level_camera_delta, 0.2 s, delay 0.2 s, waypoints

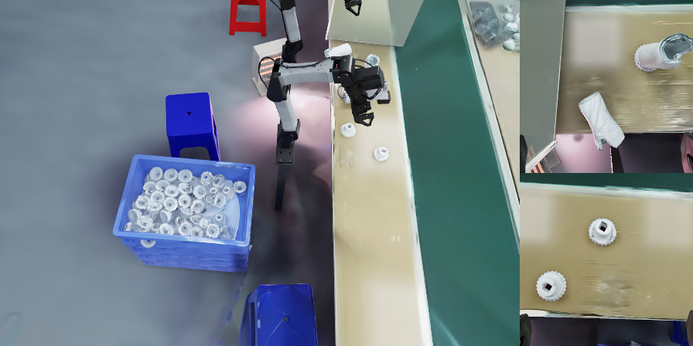R 392 1086 809, 50 86 -3, -1 -3 -100, 98. L 421 1074 1378, 47 88 -4, -7 0 -100, 98. Camera 1389, 0 89 46, 100 0 0

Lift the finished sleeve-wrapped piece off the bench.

R506537619492463477500
